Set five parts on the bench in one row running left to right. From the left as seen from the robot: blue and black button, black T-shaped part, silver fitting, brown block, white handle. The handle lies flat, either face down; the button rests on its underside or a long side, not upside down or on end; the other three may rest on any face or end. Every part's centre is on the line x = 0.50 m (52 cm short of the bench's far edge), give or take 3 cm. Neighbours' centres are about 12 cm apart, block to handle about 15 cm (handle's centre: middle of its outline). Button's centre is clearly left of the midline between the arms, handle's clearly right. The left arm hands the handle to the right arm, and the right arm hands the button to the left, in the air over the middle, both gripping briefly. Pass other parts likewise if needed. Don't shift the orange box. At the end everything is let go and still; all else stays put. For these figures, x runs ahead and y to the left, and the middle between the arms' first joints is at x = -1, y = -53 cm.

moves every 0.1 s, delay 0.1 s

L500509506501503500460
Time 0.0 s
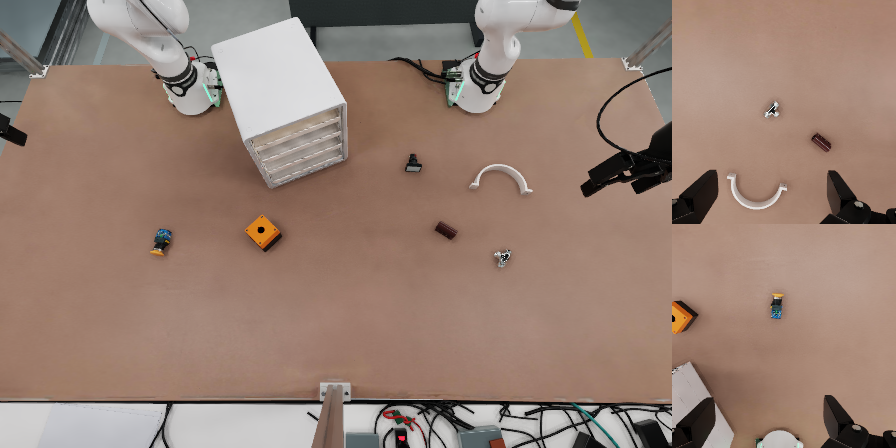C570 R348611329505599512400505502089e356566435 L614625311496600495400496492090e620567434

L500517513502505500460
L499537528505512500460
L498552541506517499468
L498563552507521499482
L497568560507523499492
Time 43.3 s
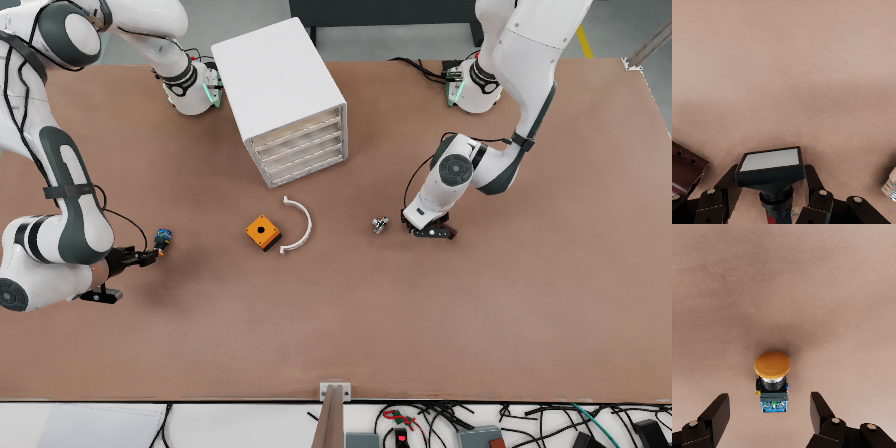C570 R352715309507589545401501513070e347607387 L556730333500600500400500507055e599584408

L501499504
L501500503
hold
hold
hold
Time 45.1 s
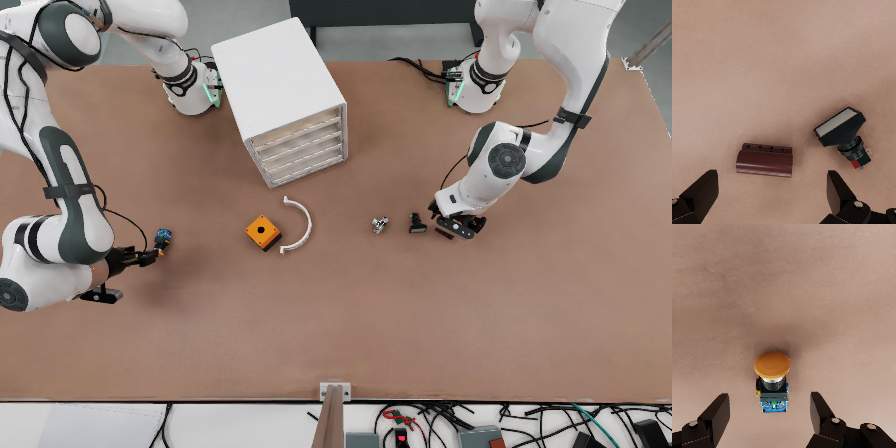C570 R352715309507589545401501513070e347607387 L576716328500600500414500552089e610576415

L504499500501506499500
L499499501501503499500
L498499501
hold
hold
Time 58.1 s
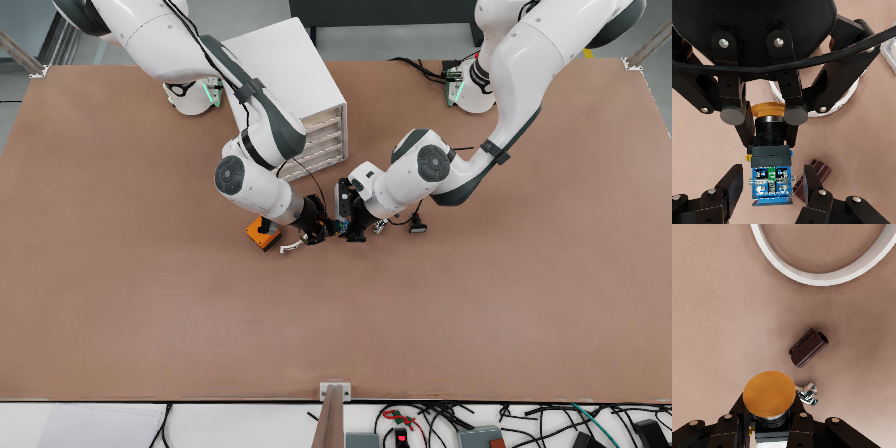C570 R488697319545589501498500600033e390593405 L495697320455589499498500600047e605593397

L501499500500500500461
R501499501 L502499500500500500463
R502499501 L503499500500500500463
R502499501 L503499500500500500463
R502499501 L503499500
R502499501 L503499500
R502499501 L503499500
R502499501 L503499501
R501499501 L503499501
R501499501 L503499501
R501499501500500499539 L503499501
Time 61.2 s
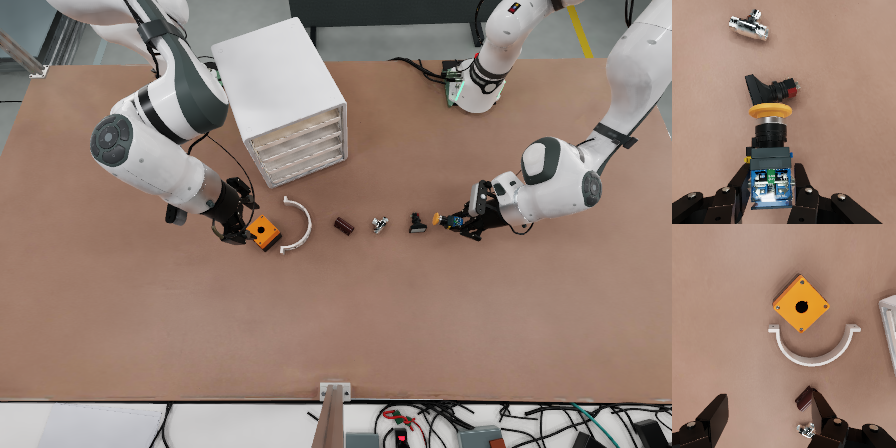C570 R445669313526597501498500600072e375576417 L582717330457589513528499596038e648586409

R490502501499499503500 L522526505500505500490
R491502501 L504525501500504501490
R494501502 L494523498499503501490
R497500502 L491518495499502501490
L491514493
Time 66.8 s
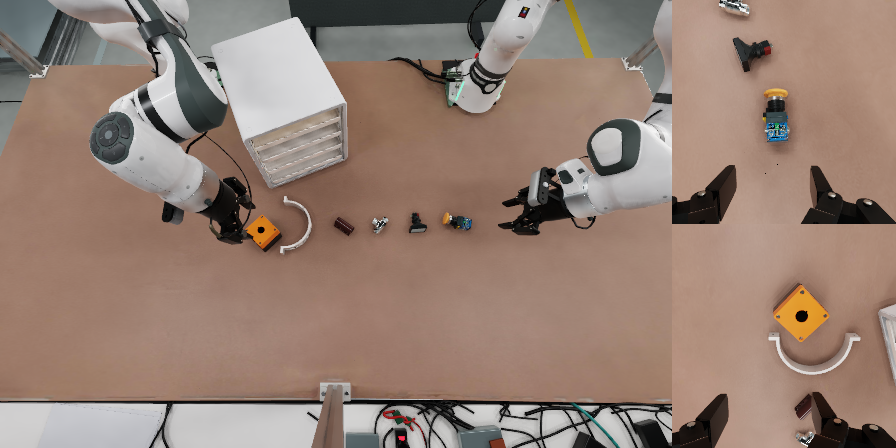C570 R442669313523597500497501600072e375576418 L608700329459590515533499595064e650578422

L498498496
L499500498
hold
hold
hold
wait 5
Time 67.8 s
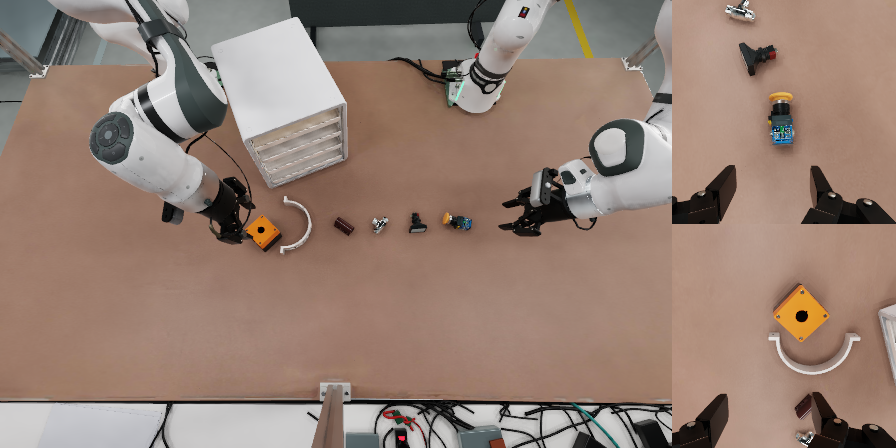C570 R442669313523597500497501600072e375576418 L607699328457589515532500595064e650578422

hold
hold
hold
hold
hold
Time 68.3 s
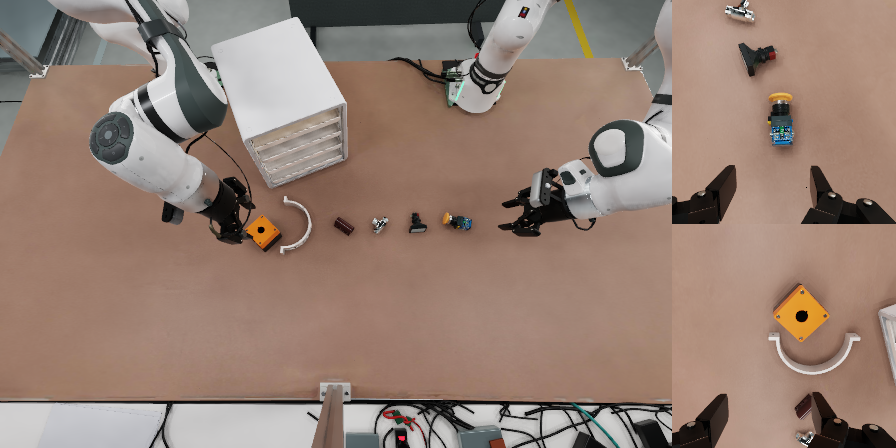C570 R442669313523597500497501600072e375576418 L607700329457589515532500595064e650578422

hold
hold
hold
hold
hold
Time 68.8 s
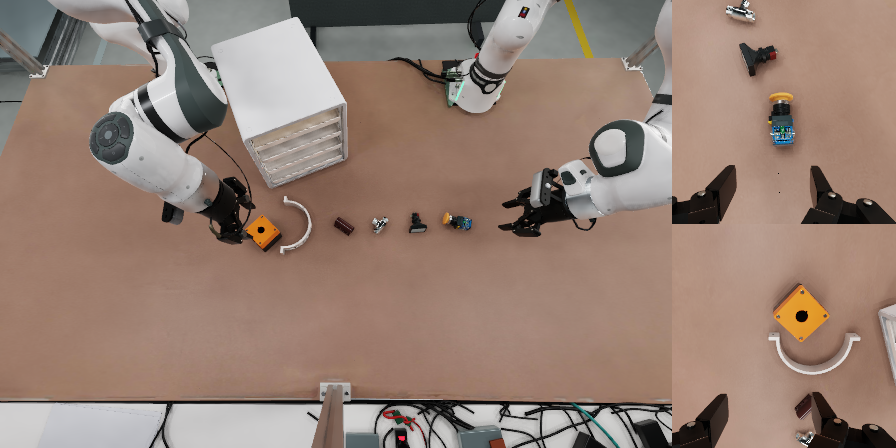C570 R442669313523597500497501600072e375576418 L607699328457589515532500595064e650578422

done
